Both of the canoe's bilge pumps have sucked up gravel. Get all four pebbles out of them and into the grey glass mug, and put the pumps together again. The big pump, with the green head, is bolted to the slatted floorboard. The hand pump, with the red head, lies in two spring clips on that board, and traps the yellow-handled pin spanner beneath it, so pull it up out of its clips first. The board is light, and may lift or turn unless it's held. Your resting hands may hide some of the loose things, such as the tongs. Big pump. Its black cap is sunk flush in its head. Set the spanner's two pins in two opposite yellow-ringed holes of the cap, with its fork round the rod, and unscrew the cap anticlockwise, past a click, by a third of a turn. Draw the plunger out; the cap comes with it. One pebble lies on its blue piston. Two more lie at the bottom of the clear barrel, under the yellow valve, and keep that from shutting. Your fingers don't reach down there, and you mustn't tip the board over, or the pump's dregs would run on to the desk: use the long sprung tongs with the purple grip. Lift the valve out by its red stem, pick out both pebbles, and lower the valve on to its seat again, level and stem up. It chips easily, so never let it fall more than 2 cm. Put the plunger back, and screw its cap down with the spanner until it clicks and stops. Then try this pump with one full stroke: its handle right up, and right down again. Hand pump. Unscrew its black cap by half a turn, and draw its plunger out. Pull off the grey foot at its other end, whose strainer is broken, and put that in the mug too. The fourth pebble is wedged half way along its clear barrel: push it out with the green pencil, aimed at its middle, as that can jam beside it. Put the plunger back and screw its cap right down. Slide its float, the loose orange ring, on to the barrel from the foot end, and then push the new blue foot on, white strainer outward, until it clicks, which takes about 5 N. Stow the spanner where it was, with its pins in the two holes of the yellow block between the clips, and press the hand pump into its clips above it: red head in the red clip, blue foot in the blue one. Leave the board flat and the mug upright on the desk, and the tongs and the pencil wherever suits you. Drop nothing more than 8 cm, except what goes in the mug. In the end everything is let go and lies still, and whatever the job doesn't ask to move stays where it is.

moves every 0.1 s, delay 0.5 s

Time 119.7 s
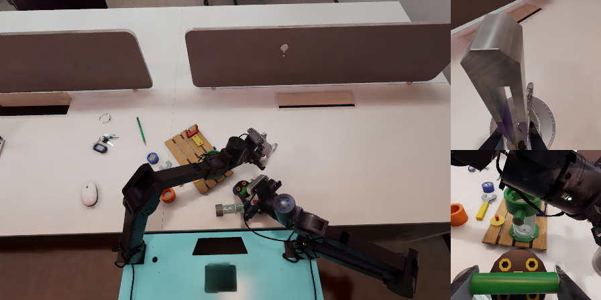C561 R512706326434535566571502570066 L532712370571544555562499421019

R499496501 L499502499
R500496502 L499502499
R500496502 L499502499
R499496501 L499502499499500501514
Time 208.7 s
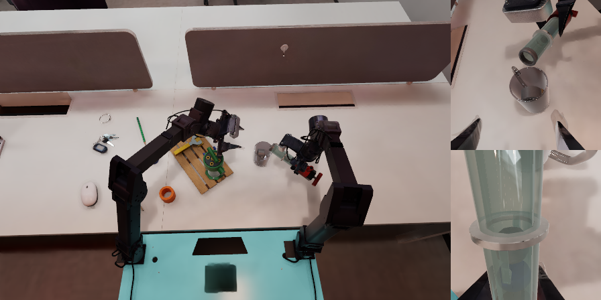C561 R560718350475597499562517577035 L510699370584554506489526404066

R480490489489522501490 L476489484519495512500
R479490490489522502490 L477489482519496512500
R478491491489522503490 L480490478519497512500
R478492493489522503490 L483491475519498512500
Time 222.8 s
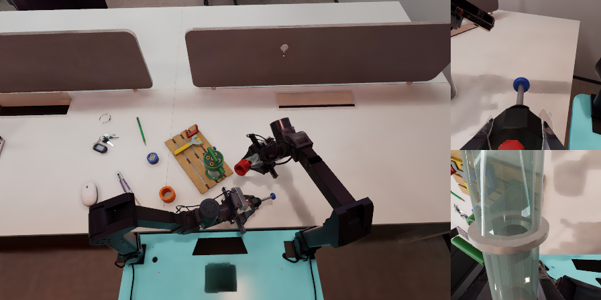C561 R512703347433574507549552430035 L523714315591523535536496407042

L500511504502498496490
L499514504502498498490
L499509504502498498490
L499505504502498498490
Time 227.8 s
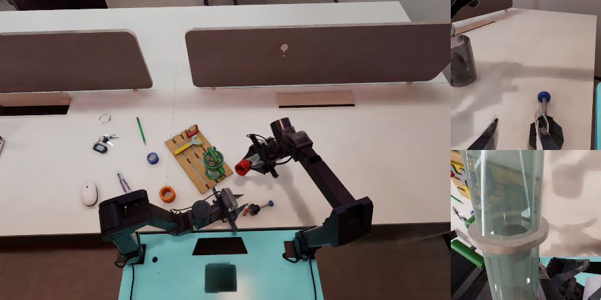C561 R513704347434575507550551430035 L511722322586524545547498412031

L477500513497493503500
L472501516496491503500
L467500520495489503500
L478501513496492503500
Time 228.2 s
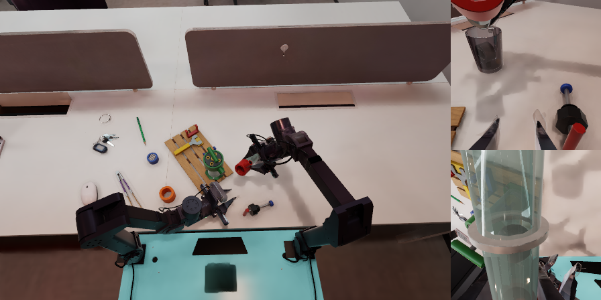C561 R513704347434575507550551430035 L502721327581528552555496416031

L478503513496492503500
L473503517496490503500
L468503522496487503500
L479503514497492502500
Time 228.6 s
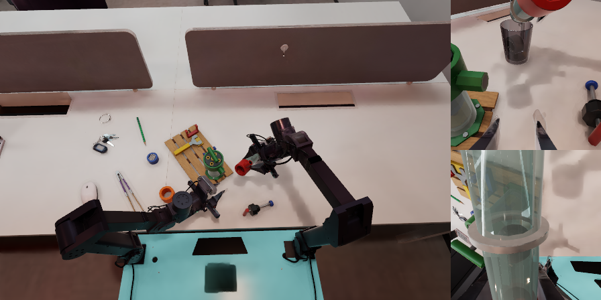C561 R513704347434575507550551430035 L491720333573533559564495424031

L479504514496491502500
L475504518496489502500
L471504521496487502500
L471503523496487501500
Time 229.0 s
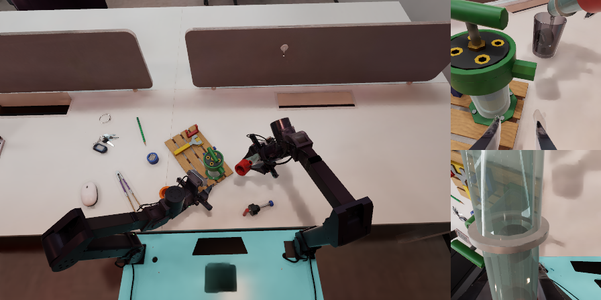C561 R513704347434575507550551430035 L479721340562539568575493435031

L471503524496486501500
L472503522496487501500
L472504522496487502500
L470504523495486502500
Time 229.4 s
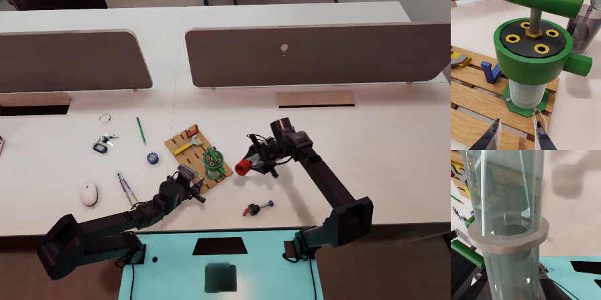C561 R513704347434575507550551430035 L471723345553544573583493444031

L471504523496487502500
L471504523496487502500
L471504524496487502500
L470503524496486502500
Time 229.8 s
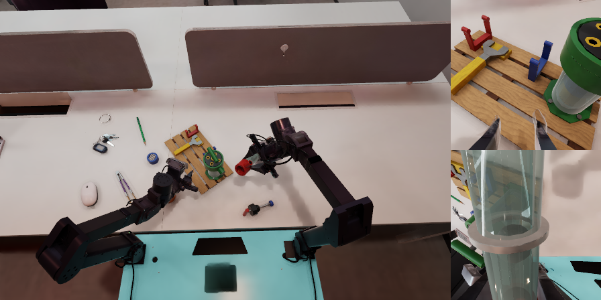C561 R513704347434575507550551430035 L459725353538549579591492460031

L470503524496486501500
L470503525496487501500
L470502526496487501500
L481501517497491501500
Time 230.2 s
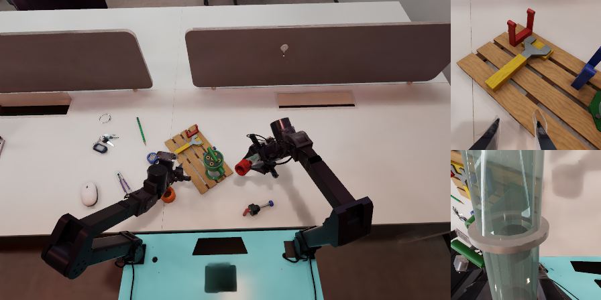C561 R513704347434575507550551430035 L445727362521555581598493479031

L481501517497492501500
L477501522496490501500
L472501527496488501500
L481501518497492500500
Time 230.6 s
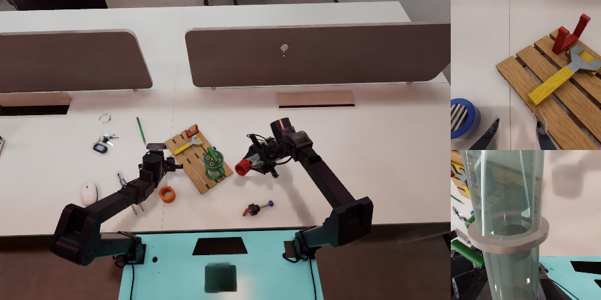C561 R513704347434575507550551430035 L434728370507559580600494495031

L480501518497492500500
L477501523497490500500
L474500527497489501500
L480500518497492501500
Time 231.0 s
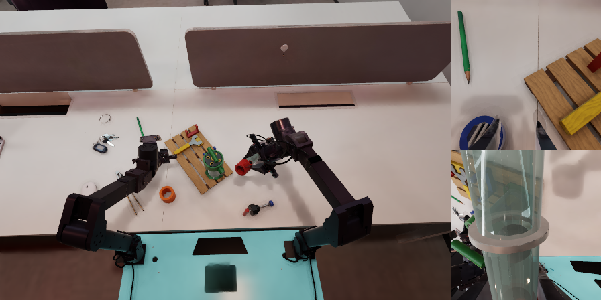C561 R513704347434575507550551430035 L424729379495563577599496510031

L483500515497493501500
L485501514497494500500
L486500513498494500500
L488500511498495500500
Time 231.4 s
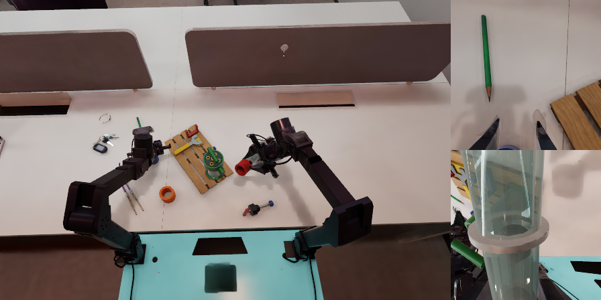C561 R513704347434575507550551430035 L415730387486566574598496522031

L490500509499496501500
L492500507499496501500
L493499507499497501500
L493499507499497500500
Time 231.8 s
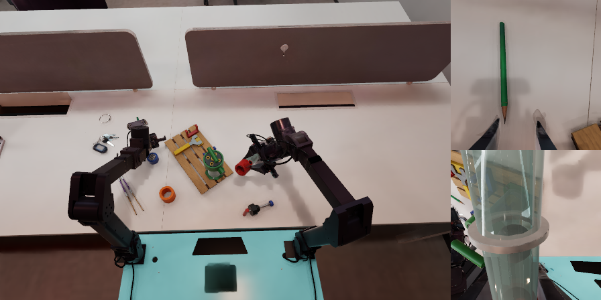C561 R513704347434575507550551430035 L410730391481569570596497528031

L493499506499497500500
L493500506499497500500
L495499504
L497499502
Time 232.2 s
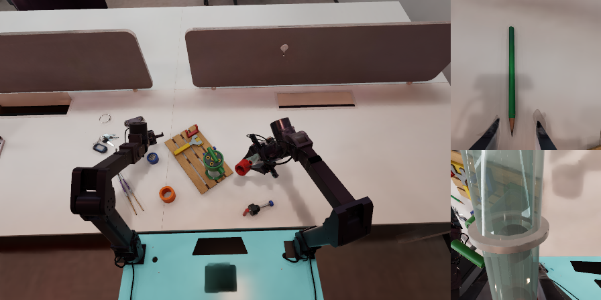C561 R513704347434575507550551430035 L407731394478570568595498533031

L499499501
L499498502
L499498502
L498499501
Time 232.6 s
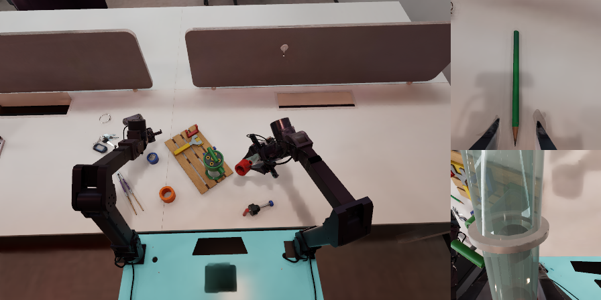C561 R513704347434575507550551430035 L405731396476571567594498535031

L498499501
L499499501
hold
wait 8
L499510500
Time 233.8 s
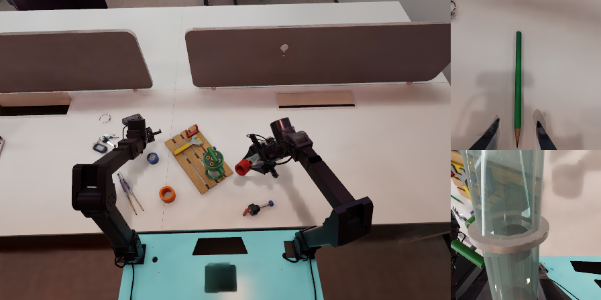C561 R513704347434575507550551430035 L404731397475571566593499536031

L499518500
L499520500500499500500
L499515501
L499511502
L500510501
L499507501
L499506501
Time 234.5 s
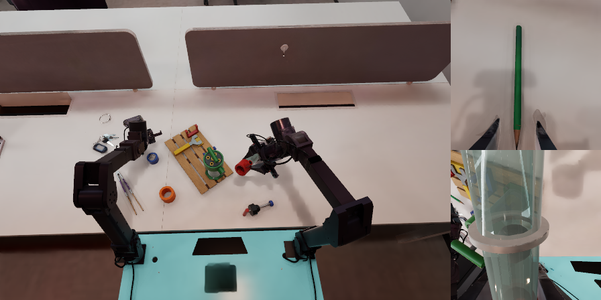C561 R513704347434575507550551430035 L404735396475571566593499536031

L499507501
L499508500
L499507499
L499504500
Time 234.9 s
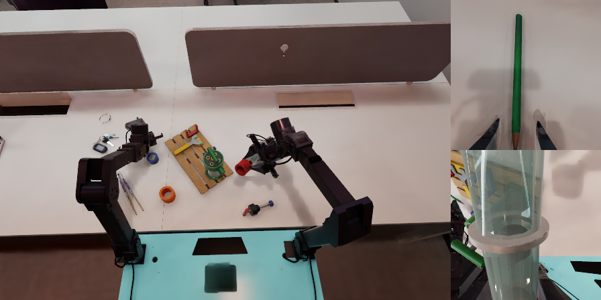C561 R513704347434575507550551430035 L404740397475571565593499537031

hold
hold
hold
hold
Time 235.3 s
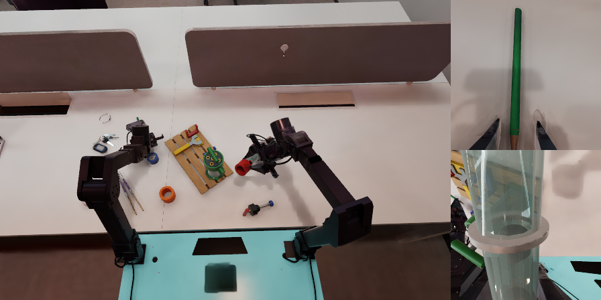C561 R513704347434575507550551430035 L404742397475571566593499537031

L500501499500500500469
L500501499500500500469
L501501499500500500483
L502501499500501500495
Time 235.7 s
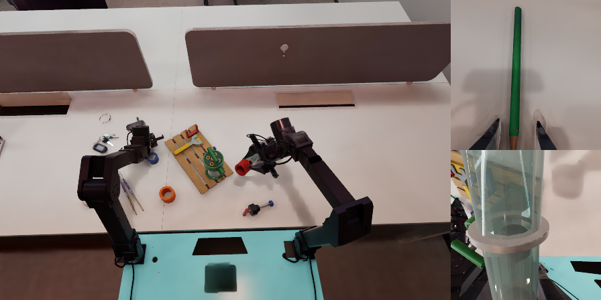C561 R513704347434575507550551430035 L404742397474571566593499537031

L501501499500501500495
L502501499500500500495
L505479494499501498495
L507457489499501496495
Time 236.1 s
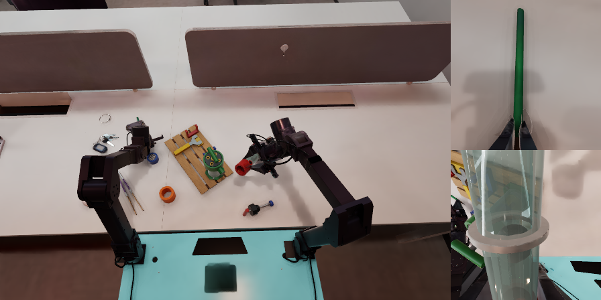C561 R513704347434575507550551430035 L403742397474570566593499538006

L513456481501502493495
L518471474501503490495
L521487467499503488495
L516491477499502491495
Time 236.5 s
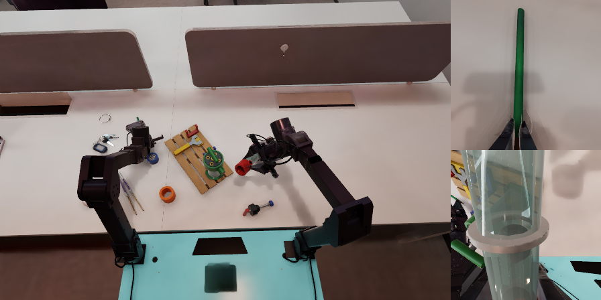C561 R513704347434575507550551430035 L403742396474570566593499538006

L516488479500502492495
L518486473500503490495
L521483469500503488495
L516489478500503491495
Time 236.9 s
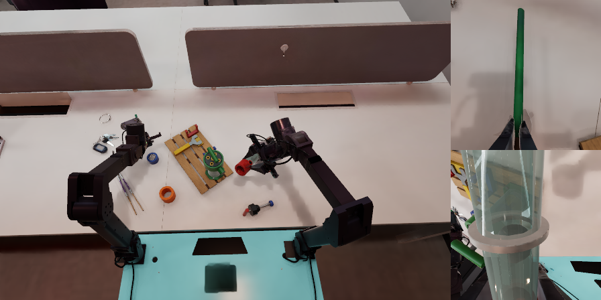C561 R513704347434575507550551430035 L408728388482572567593489536006

L516490478499503492495
L520487474499504490495
L522482470499504489495
L517489478498504492495
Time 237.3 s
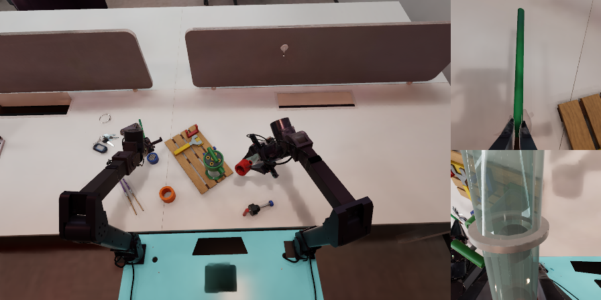C561 R513704347434575507550551430035 L413724380490572569592480534006

L517490478497504492495
L520487475496505490495
L523482471497506489495
L518487479497505492495
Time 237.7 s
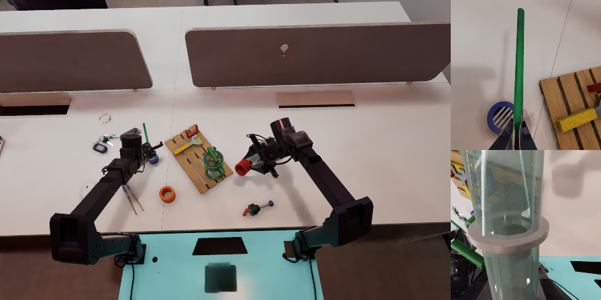C561 R513704347434575507550551430035 L420718371500572570590470531006

L524481473496507489495
L532474464494509486495
L539467457494511483495
L538469455493512483495
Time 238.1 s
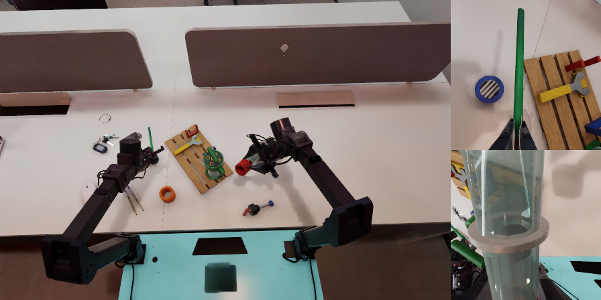C561 R513704347434575507550551430035 L427713363511573568588461528006

L532475460492510485494
L528479467493509487494
L525481470494508489494
L518486479496506492494
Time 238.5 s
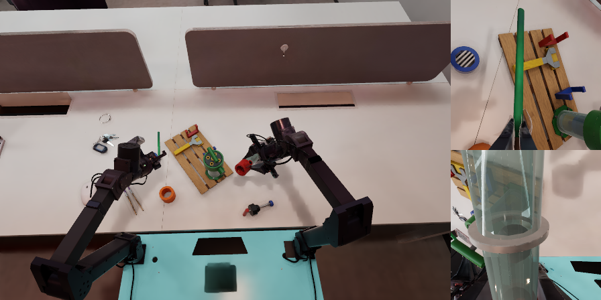C561 R513704347434575507550551430035 L439703351530572563583448520006

L519486479495506492494
L523485476494508492494
L527481471493510490494
L519486479495507493494
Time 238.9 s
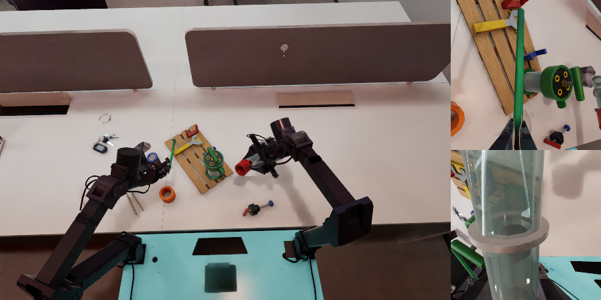C561 R513704347434575507550551430035 L450695339549569553575436515006

L519488479494507493494
L524487476493509493494
L528485472492511492494
L529486472491512492494
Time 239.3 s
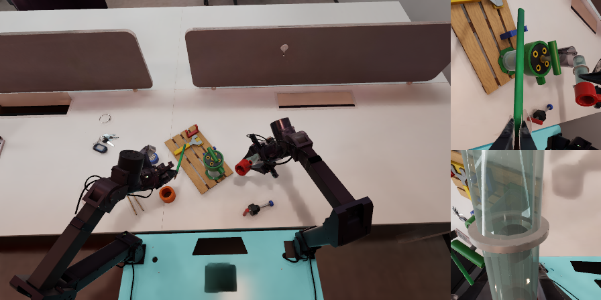C561 R513704347434575507550551430035 L457690332558567546571430513006

L530487472490512492494
L528488475491512493494
L526487478493511493494
L523488480494510493494
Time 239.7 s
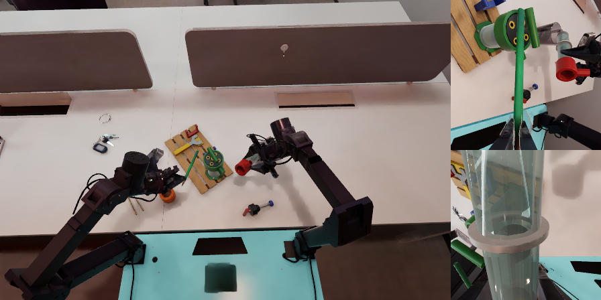C561 R513704347434575507550551430035 L466685325567564536566425511006

L520489483494508494494
L516490486495507495494
L514491488496506496494
L509493491497505497494
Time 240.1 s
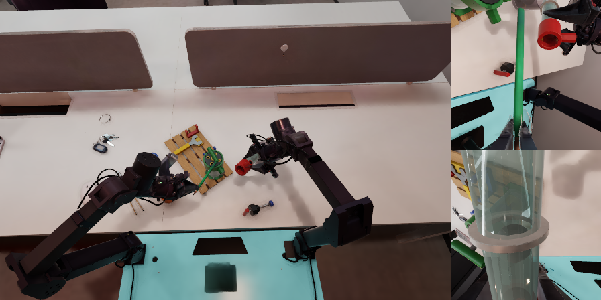C561 R513704347434575507550551430035 L477682315576562519561421510006

L508495496498503497494
L508497498499503497494
L509498500499503497494
L509499500499503497494
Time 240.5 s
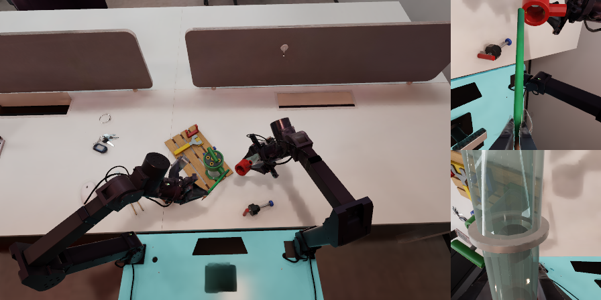C561 R513704347434575507550551430035 L484680310581559508558419510006

L509499499499503498494
L508499499499503498494
L505498498499503498494
L503496497500502498494
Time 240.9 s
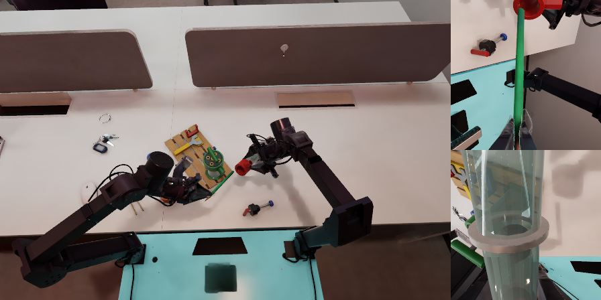C561 R513704347434575507550551430035 L487679310582557505557418510006

L502496497
L502496498
L501496498
L501496498
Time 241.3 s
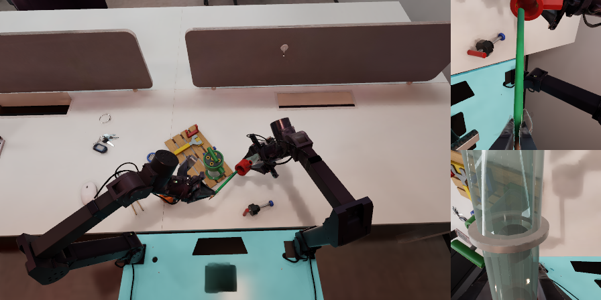C561 R513704347434575507550551430035 L489680311582557503556418510006

L501496499
L501496499
L501496498
L501496498
L501496498
L501497498
L501496498
L506500504500504497494
L511504510499507496495
L515506513500506496494
L515505511500505497495
L513503510501503497495
L508500505501502498495
L507497504501502497494
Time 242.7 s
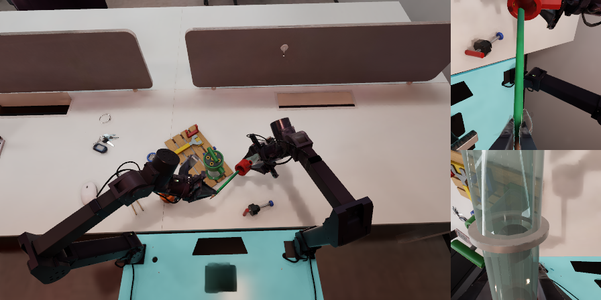C561 R513704347434575507550551430035 L490681312583556502556417510006

L507499504501502498495
L508499505500502498494
L507498504500502498495
L506497503501502497495
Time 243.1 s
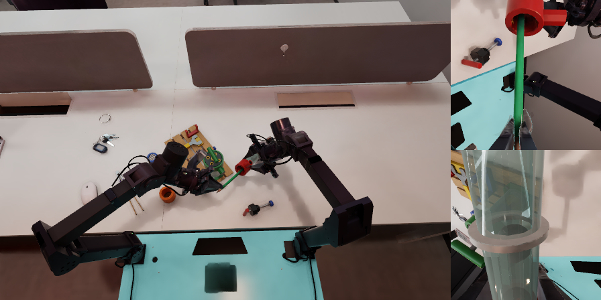C561 R513704347434575507550551430035 L495685318583555499555417509006

L506498503501503497494
L507498503501503498495
L505498501
L503495499500502498495
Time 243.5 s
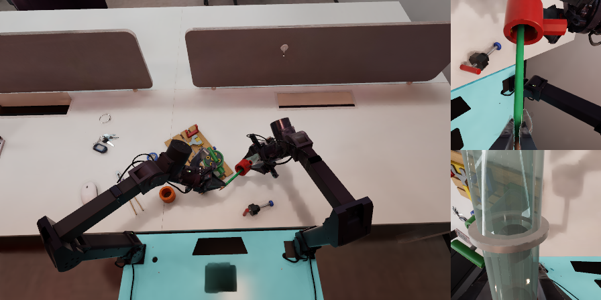C561 R513704347434575507550551430035 L497686320583555499555417509006

L502495498
L502495498
L502495498500502498495
L502495497500502498495
